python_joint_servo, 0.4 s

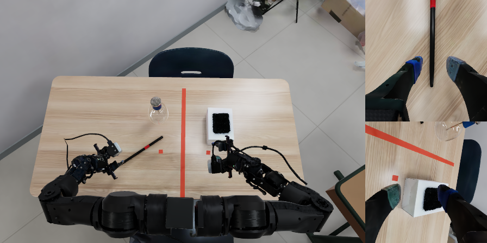R joints 8 74 -48 118 -11 18 -7, 246 -121 193, 50 53 -69, 74 15 65, 49. L joints -20 -70 65 72 -36 -32 -8, 234 268 90, 35 -47 -81, -81 -59 0, 35. Camera -30 11 1179, 37 -1 -93, 2 -100 1
right.servo_j([0.147, 1.284, -0.830, 2.056, -0.185, 0.309, -0.123])
right.gripper.move(0.049)
left.servo_j([-0.349, -1.214, 1.129, 1.262, -0.625, -0.563, -0.135])
left.gripper.move(0.035)

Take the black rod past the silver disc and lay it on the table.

finish()
